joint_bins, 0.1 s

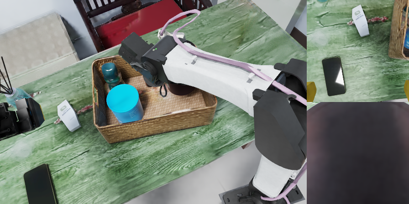R joints 31 102 83 -55 40 55, 382 -123 171, 52 -43 -74, -53 -84 12, 92. L joints 14 78 97 -83 6 10, 276 280 303, 43 0 -90, 3 -100 1, 94. Camera -6 -1 710, 49 -4 -87, -28 -95 -11

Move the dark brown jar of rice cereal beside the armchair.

130 126 132 123 127 127 194 128 128 128 128 128 128 255
